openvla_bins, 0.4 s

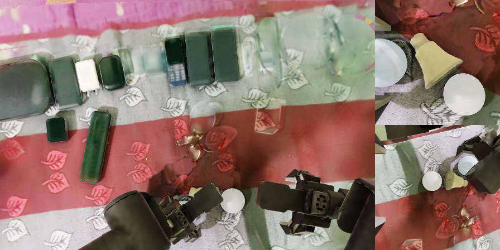R 205 155 930, -24 11 96, 16 -97 16, 82. L -8 212 1095, 19 2 98, 59 80 -13, 81. Camera 1130, 0 -16 -99

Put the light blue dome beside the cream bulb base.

128 128 128 128 128 128 197 124 125 95 128 128 128 197
